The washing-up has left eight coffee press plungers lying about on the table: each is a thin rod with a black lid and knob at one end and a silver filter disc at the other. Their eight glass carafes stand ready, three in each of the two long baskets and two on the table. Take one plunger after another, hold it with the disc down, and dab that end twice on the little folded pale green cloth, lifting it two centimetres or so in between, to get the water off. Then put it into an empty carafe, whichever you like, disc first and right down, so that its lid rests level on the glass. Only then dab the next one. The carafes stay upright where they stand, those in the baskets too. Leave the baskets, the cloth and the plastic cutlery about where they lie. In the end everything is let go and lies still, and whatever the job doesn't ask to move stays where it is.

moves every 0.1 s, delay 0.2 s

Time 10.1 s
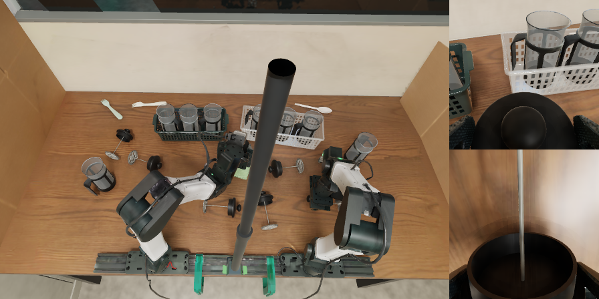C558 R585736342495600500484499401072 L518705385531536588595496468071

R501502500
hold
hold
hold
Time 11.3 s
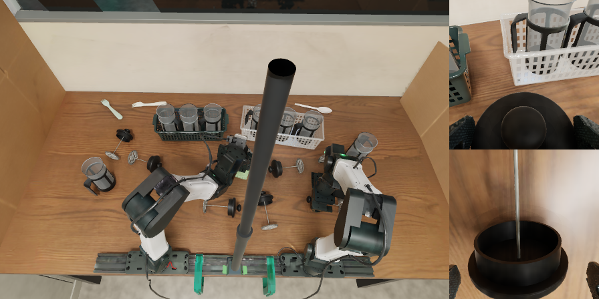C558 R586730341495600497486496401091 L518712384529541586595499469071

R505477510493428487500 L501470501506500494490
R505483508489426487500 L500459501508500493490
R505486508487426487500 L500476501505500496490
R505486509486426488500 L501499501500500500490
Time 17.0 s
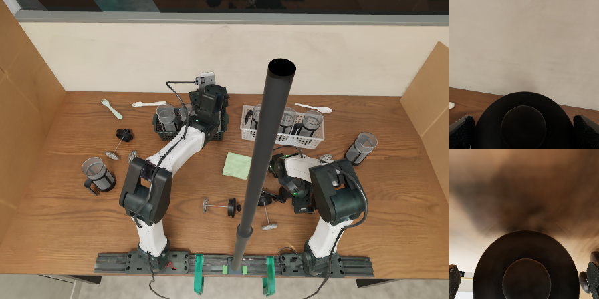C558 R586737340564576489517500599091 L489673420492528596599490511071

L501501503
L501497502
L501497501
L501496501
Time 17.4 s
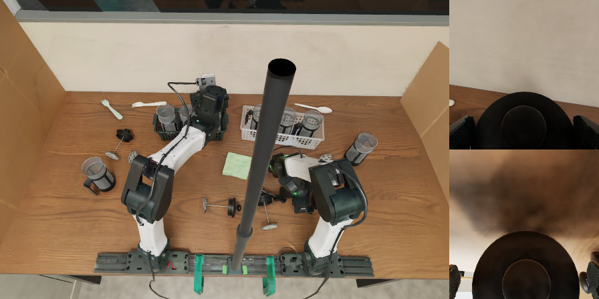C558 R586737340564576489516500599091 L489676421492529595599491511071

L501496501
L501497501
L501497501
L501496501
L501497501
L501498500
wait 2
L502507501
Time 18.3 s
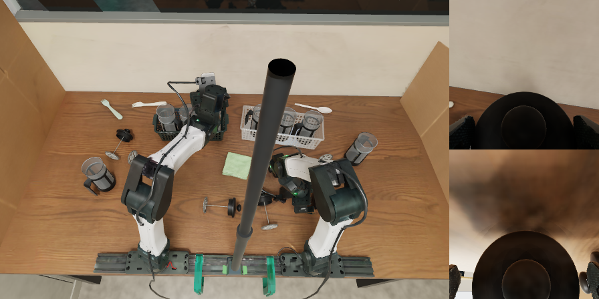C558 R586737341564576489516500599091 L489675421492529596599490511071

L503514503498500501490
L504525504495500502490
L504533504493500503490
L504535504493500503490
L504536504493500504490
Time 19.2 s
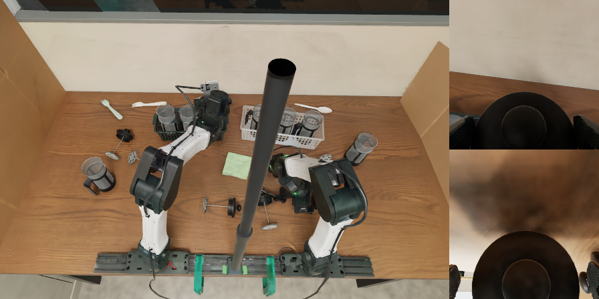C558 R586737341564576489516500599091 L491691425491537592599495512071

L503526502496500502490
L503524501496500502490
L502520500497500502490
L502516500
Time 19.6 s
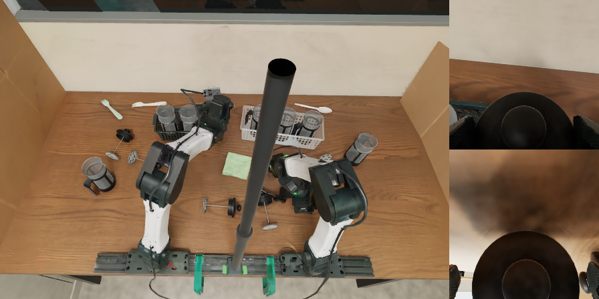C558 R586737341564576489516500599091 L492699426490541590599498512071

L502514499498500501490
L501515498497500502490
L501513498497500502490
L501509497
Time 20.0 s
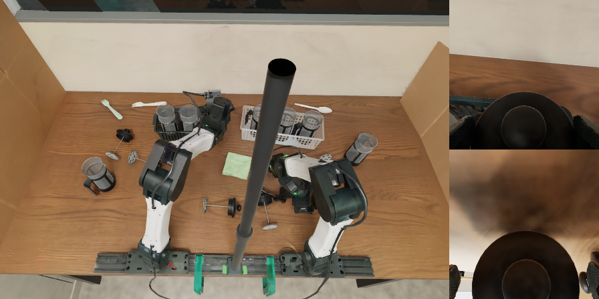C558 R586737341564576489516500599091 L492704427489543590599499512071

L501506497
L501504497
L501504497
L501504497
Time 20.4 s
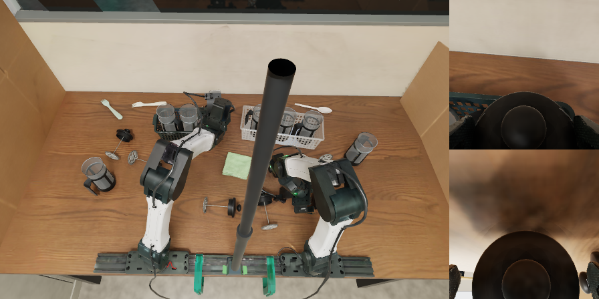C558 R586737341564576489516500599091 L492706427489544589599500512071

L501504497
L500504498
L499503498
L499503499
L499503499
L499503499
L499502499
L499502499
L499502499
L500502499
L500502499
L500502499
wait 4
R500500500500500500460 L500501499500501500516
R500500500500500500460 L500500499500501500516
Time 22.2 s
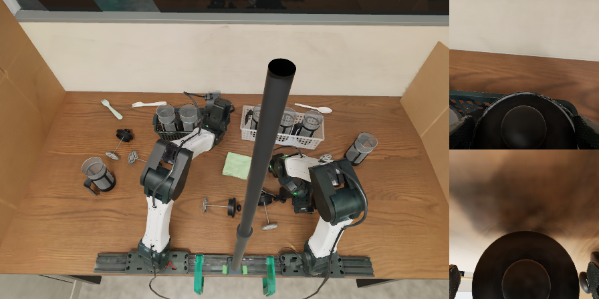C558 R586737341564576489516500599091 L492706427488545589599501513071

R500500500500500500460 L502475497503500498514
R500500500500500500460 L503447495507500497500
R498485507503501501460 L501435485505502503500
R495470513506501502490 L499422478505504509500
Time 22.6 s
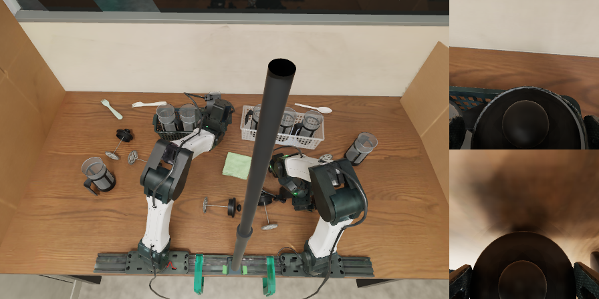C558 R586737341564576489516500599071 L491708426488546588599502512086

R482450518517507508490 L488435472497511527500
R469437520528513514490 L476454468489517543500
R453434524536519522490 L466474468481522552506
R441439526540521527490 L460485468476525556506
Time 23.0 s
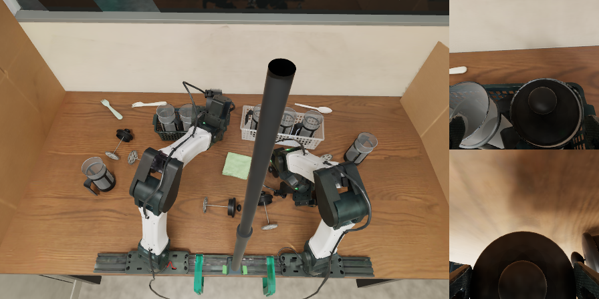C558 R584727343562578491519496598071 L488697416484551584598521505086

R434446526538522532490 L457492469473527555500
R431449524535522536490 L452496469471528553500
R427454526532522540490 L451499468468530551500
R424457528530522544490 L451502468465531549500
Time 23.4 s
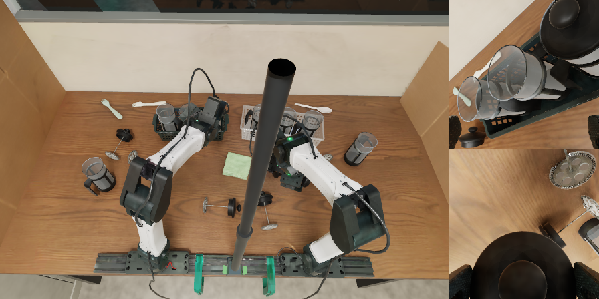C558 R567708354542589518539465585071 L477698405472564572568566468091

R423472529526522547490 L452505468461532545500
R426486527521522548490 L452507467459533543500
R430498528517519548490 L451513466456534538500
R436511526512517547490 L451518464452533535500
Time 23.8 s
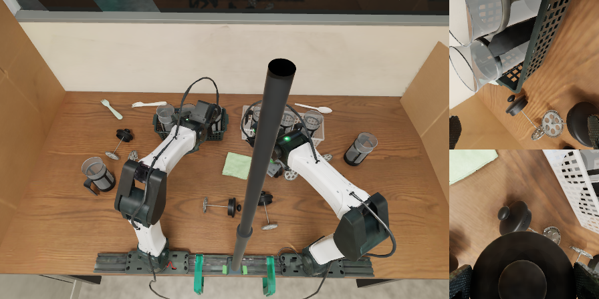C558 R546699365515589542565459564071 L463703394459572556522567429091

R447521522509512541490 L454523467457527526500
R455531519506508534490 L459529473462521519500
R471537508500504521490 L470531481473512512500
R483536500497501512490 L480529488483506507500
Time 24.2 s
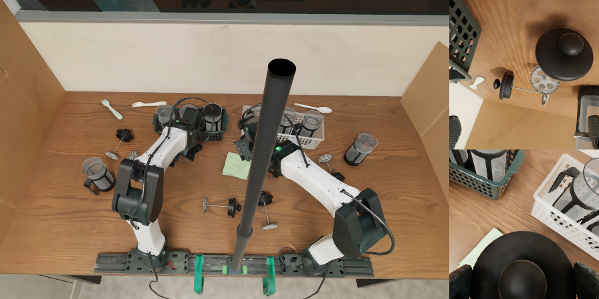C558 R523697383479569570590486540071 L446711381444576532475521405091

R490522495496499507490 L490516495492503503500
R493510493497499505490 L494505499
R494504493498499504490 L496500501
R495503494498499503490 L496499501
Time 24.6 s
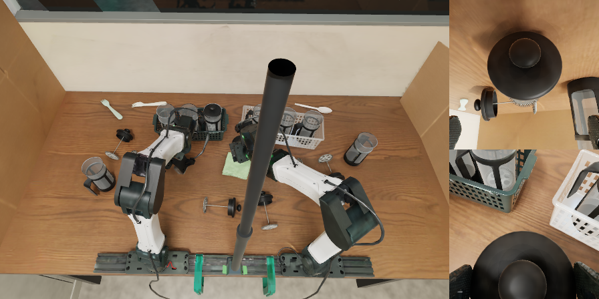C558 R518706386474565571593496537071 L440720377440577521466499406091

R495503494498498503490 L496499501
R495502494498498503490 L496499501
R496502494499498502490 L497499501
R497500496
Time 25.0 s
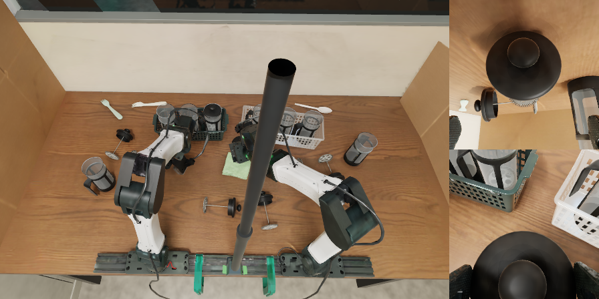C558 R518707386473565571593498537071 L440720377439577521466499406091

R498498498
R499496500
R500496500
R500496500
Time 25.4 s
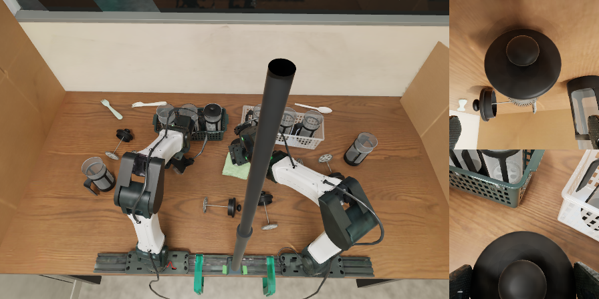C558 R517708384471566569592499539071 L439720377439577521466499406091

R500496500
R500496500
R500497500
R501497500
R501497500
R501499500
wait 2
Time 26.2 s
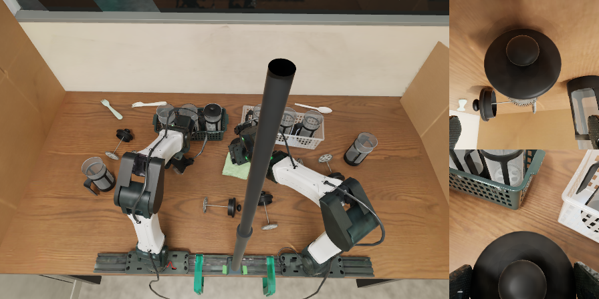C558 R517707384471565570592500539071 L439720377439577521466499406091

hold
R500509500497500499490 L498511501
R501518500495500497490 L495524502
R503530496492500495490 L493536498
R505541492488500492490 L492543493494501501500
R505537493489500493490 L494538493495501501500
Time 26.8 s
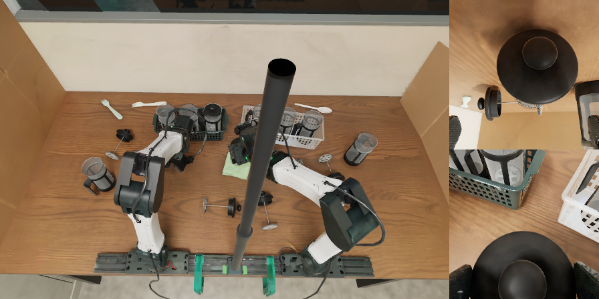C558 R517707384471565570592500539071 L439722380440576525467504406091

R503526496492500495490 L495531493495501500500
R498500502500500501490 L497519493496501500500
R496484507506500504490 L498512493496501500500
R496473506508500506490 L500508493497501500500
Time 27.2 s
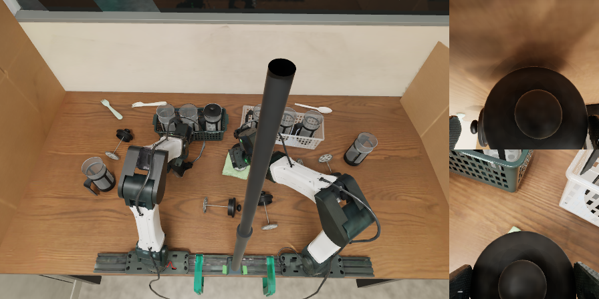C558 R518713383474571565592498539071 L436734380439576523467503406091

R499466503508500506490 L500507494497501500500
R500489501502500502490 L500507494497500500500
R500516501496500498490 L500506494497500500500
R502538497490500493490 L500505495
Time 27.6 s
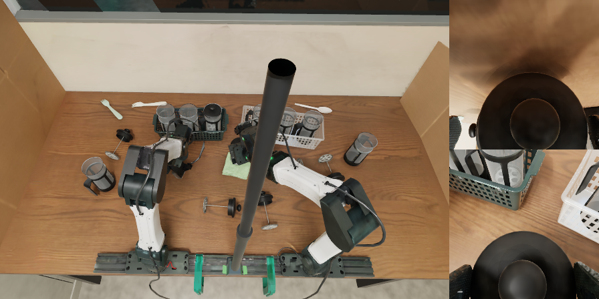C558 R517706384470564571592500539071 L436734380439576523466502406091

R505550492486500491490 L500504496
R505540493488500493490 L501502497
R502524496493500496490 L501502498
R498501503500500501490
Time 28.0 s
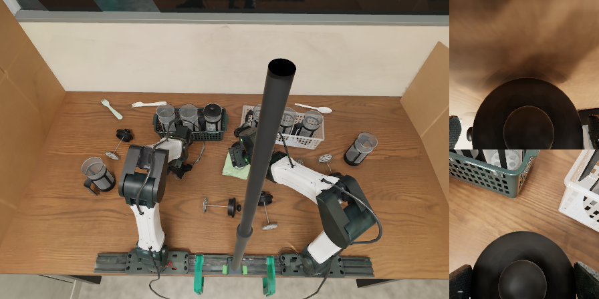C558 R518712383473570566592499539071 L436736379439576522466500406091

R496486507505501504490
R497473506508501505490
R499463503508501506490
R502442504508500506490
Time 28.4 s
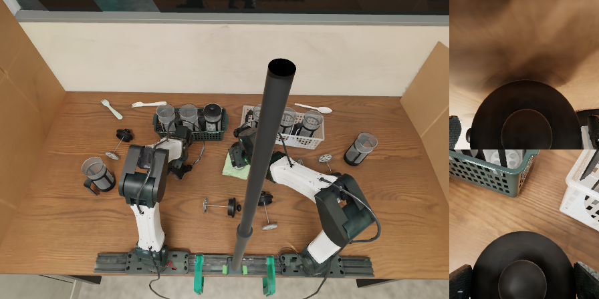C558 R517711384472569567592499539071 L436736379439576522466500406091

R504428507508501506490
R519424515506503504490
R534424521506505503490
R552436523504509501490
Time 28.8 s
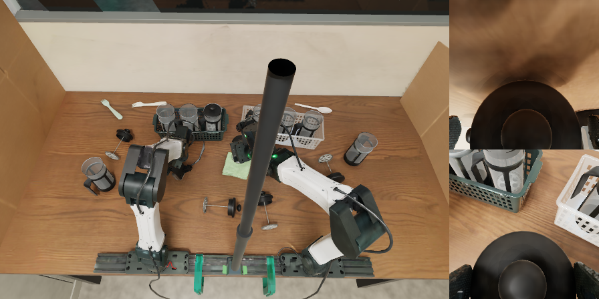C558 R518697383470564571592501539071 L436736379439576522466500406091

R558444523503509499490
R561449523502510499490
R562450524502510499490
R559457522502509499490
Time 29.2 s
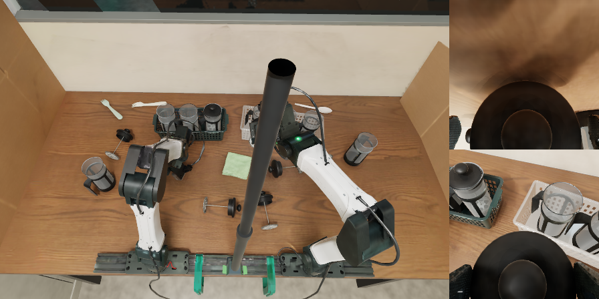C558 R536680388479565573596500527071 L436736379439576522467500406091

R554466521500508499490
R544491522497507498490
R535510524495506498490
R523523520494504498490
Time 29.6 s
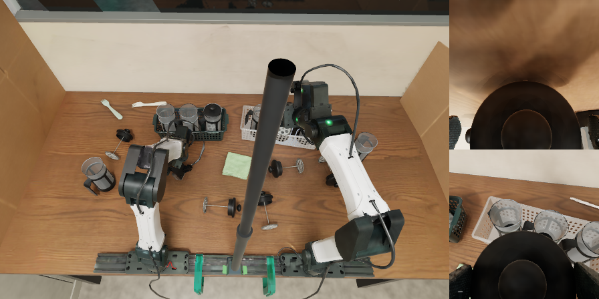C558 R557667393490564576599500513071 L436736379439576522467500406091

R516525516494503499490
R509515511496501499490
R506511509
R504509507
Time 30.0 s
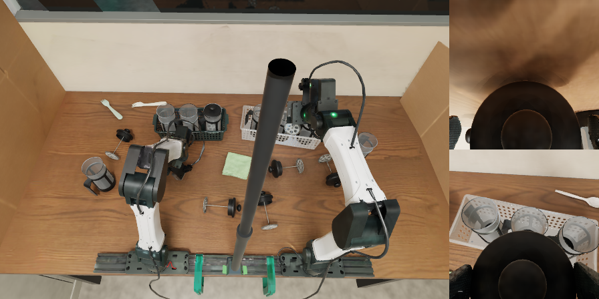C558 R564672397495568573600499507071 L436736379439576522467500406091

R503507506
R504507506
R504507506
R503505506
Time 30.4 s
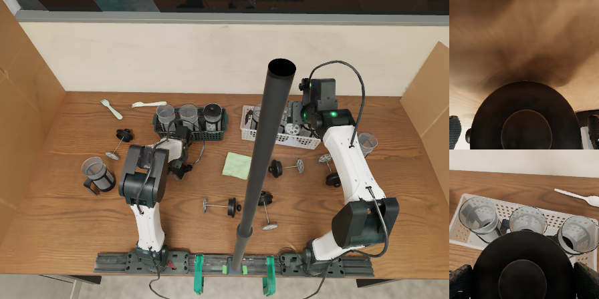C558 R565673398496569573600499507071 L436736379439576522467500406091

R501500504
R500496502
R500494502
R500494501
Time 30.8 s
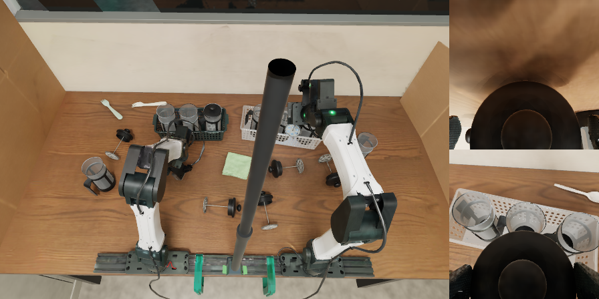C558 R566676399496571570600499507071 L436736379439576522467500406091

R500497500
hold
hold
hold
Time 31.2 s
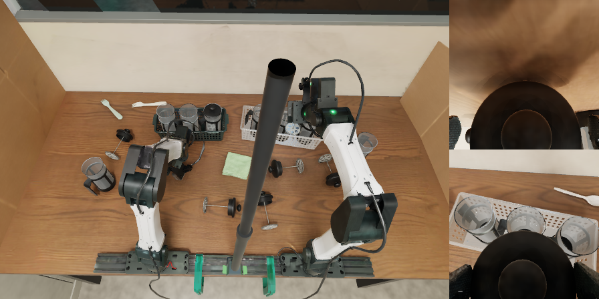C558 R566674400496570571600499507071 L436736379439576522467500406091

R500500505502500501490 L500499500500500500460
R500500510504500501490 L500499500500500500460
R501501520507501501490 L500499501500500500460
R501505526508501501490 L500499501500500500460
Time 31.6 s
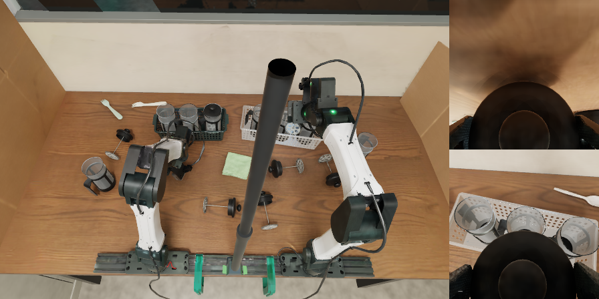C558 R566674400496569572600499507071 L436736379439577521467500406071

R501512528507501501490 L501481507504500499460
R501517527506501501490 L503463514507500498490
R500524522503501500490 L521453516511500487490
R500529517500501500490 L538445517515499476490
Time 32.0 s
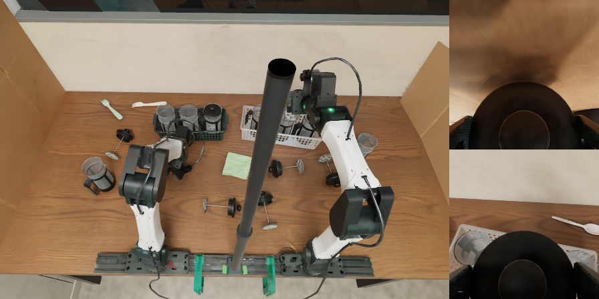C558 R566670410495557582600499506071 L436735378439577519467498406071

R500529511 L561447514516497463490
R501526506497500500490 L581453512514497454490
R501521501497500500490 L593458510511496448490
R501518499497500500490 L597460508508495446490
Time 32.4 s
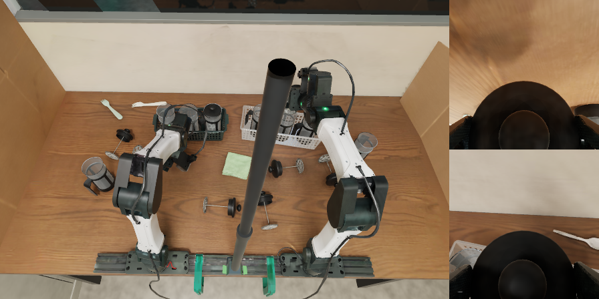C558 R566672417495553585600499506071 L443724379453585523469508405071

R500518498496500500490 L598461506503495446490
R500517498496500500490 L599461504499495445490
R500517498496500500490 L598462502494496446490
R500516498497500500490 L597465500490498446490
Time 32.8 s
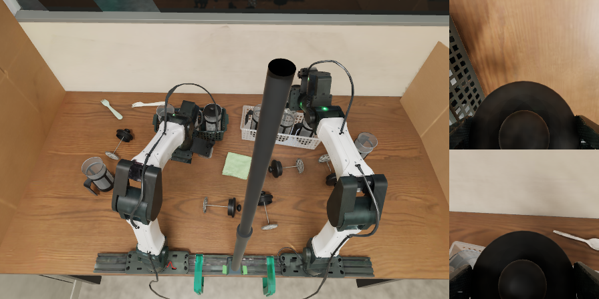C558 R566673418495553585600499506071 L472713381502597526484526405071

R500515498497500500490 L595471498485501449490
R500509499 L592473496482503451490
R500503500 L580480497484505459490
L567486498487506467490
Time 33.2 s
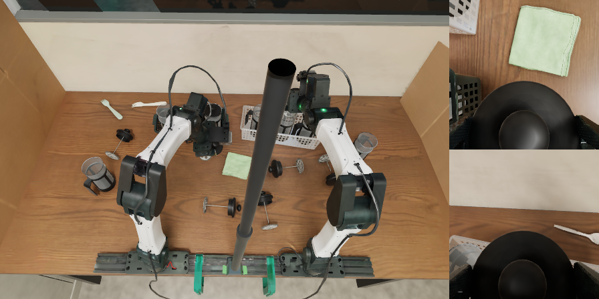C558 R566677417495555583600499506071 L499706382546587518500520402071

L545496497491505478490
L529503497494504486490
L518499497497503491490
L512498495498503493490
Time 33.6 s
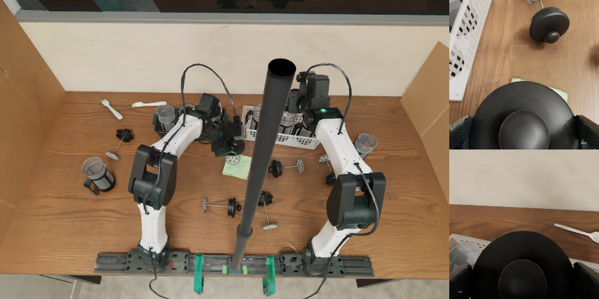C558 R566678417495556583600499506071 L516707383569572505501507400071

L510496495499502495490
L509496495500502495490
L508497495500502496490
L507497494499503496490
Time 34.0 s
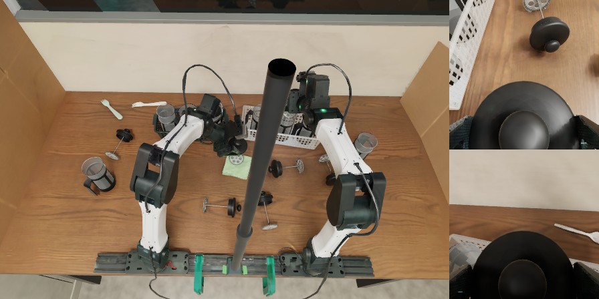C558 R566678417495556583600499506071 L518708383572570504501505400071

L506496495500502497490
L504496497
L502497498
L501497500
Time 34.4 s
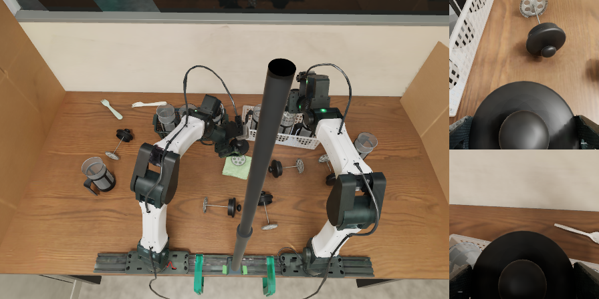C558 R566678417495556583600499506071 L519708382573568503500504400071

L500497501
L499497500
L499497500
L499497500
L500496501
L500497501
L500497501
L500497501
R499506501499500499490 L500497500
R499512503497500499490 L500497500
R499522504495500499490 L499498500
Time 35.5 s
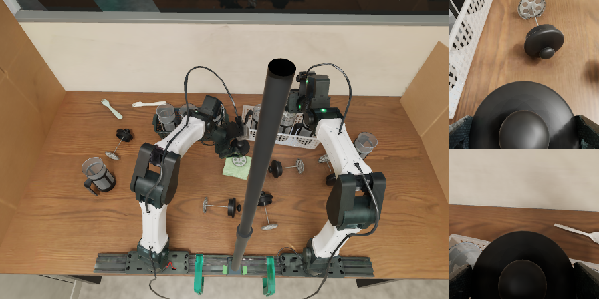C558 R566678417495556583600499506071 L520708382574567502499504400071

R499530506493500499490 L499500500
R499535507492501499490
R499537507492500499490
R499538507492500499490
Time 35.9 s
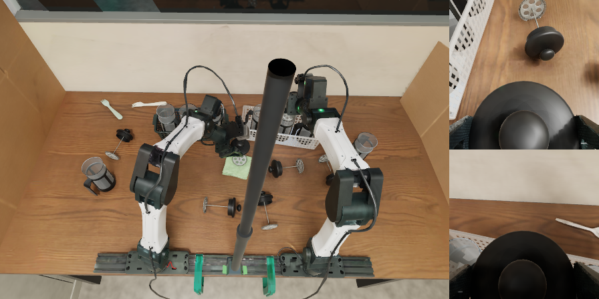C558 R566682418495558581600499506071 L520707382574567503500505400071

R499538507492500499490
R499536506492500499490
R499533506493500499490
R499527505495500499490
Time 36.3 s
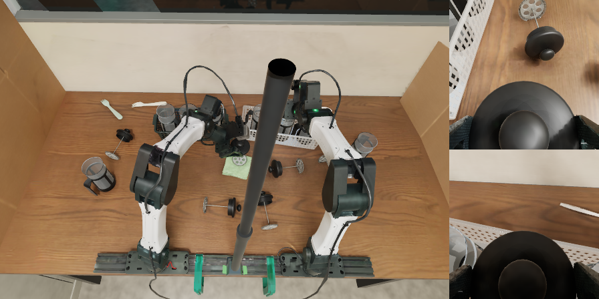C558 R566696420496566575600499506071 L520707382574567503500505400071

R499522505496500499490
R499517504
R499515503497500499490
R499513502
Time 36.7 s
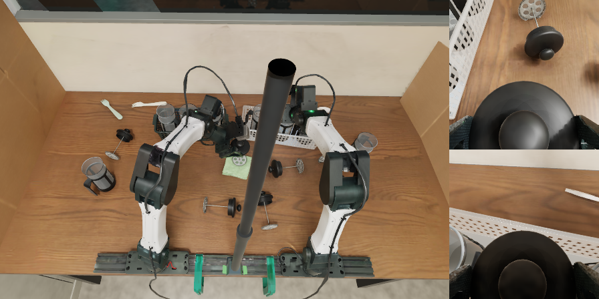C558 R566704421496570571600500506071 L520707382574567503500504400071

R499513501
R499510501
R499508500
R499507500
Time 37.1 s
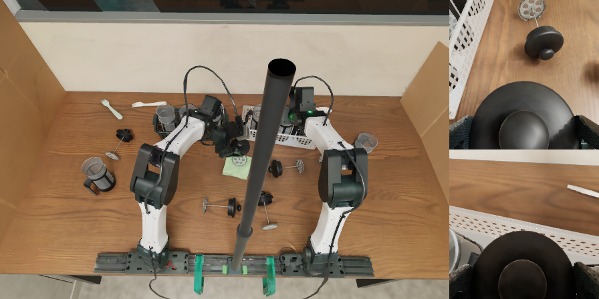C558 R566707422496571570600500506071 L520707382574567503500504400071

R499506500
R499506500
R499506500
R499505500
R500503500
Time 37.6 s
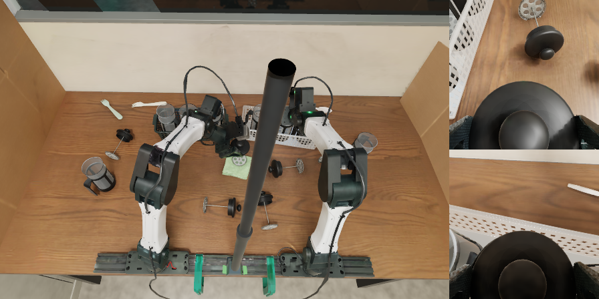C558 R566708422496572570600500506071 L520707382574567503500505400071

hold
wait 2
R500501500499500500515
R500500500499500500515
R500476500503500500513
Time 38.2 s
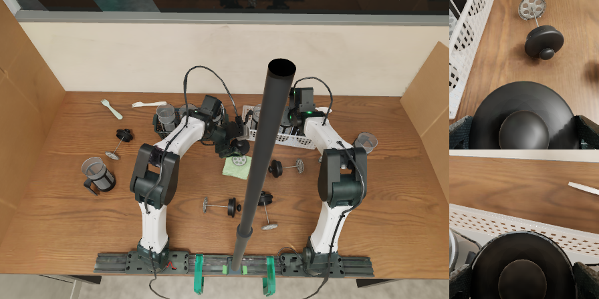C558 R566709422496572569600500506072 L520707382574567503500505400071

R500449500507500501500
R501438488507500501500 L499510501498500502490
R502428478507500501500 L499520501495500503490
R503428461509500501500 L496531500492499506490
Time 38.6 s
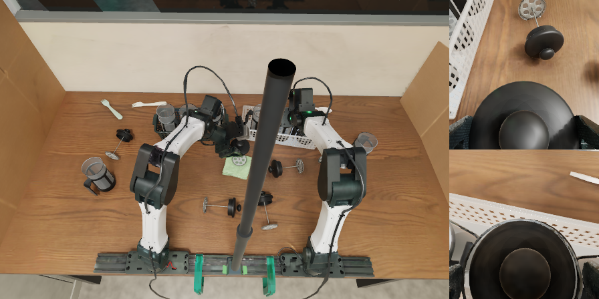C558 R566710420496575566600499506085 L520707382574567503499505400071

R503437450510500501500 L493541498489498509490
R504456434508500501507 L494536499491498508490
R505472425506500501507 L497524501494499505490
R506481422504500501500 L503499501500501498490
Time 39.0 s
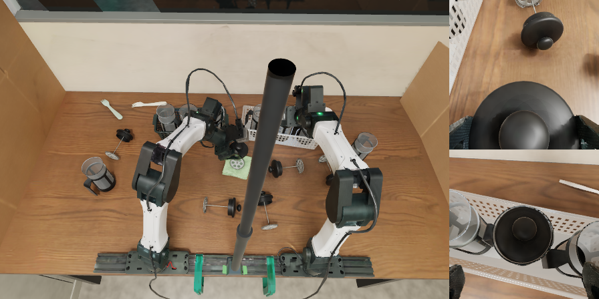C558 R567693407496571570600499506086 L518713381570571500500500400071

R506482422505500501500 L507482502504502494490
R505481427506500501500 L506471502507502493490
R504483431506500501500 L505461501509502493490
R503486449505500501500 L504481500503501495490
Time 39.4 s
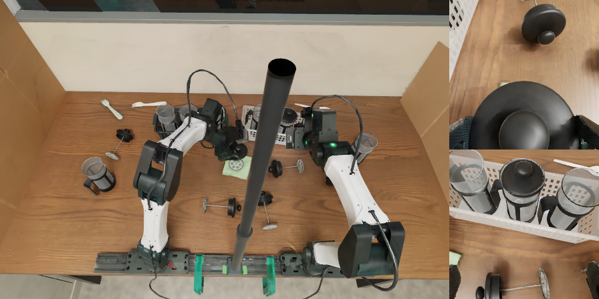C558 R568688381496569572600499506091 L518713382570571500500501400071

R501489464504500501500 L504508501497501498490
R500495481 L500532500491500503490
R499498489 L496546499487498507490
R499498494 L496539499489498507490
